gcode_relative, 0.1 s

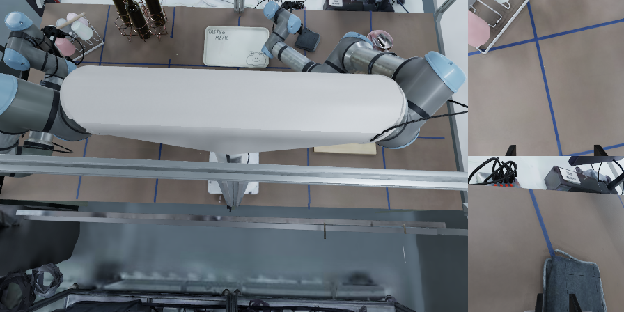R 803 -348 52, 21 -60 -77, -34 -78 52, 33. L 405 798 270, -2 2 -100, -22 -98 -1, 88. Camera -272 -8 1422, 23 1 -97, 2 -100 0

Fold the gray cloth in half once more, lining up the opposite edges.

T1 G91 G1 X-0.1 Y-1.0 Z-1.6 A0.0 B0.0 C0.0 S33.3
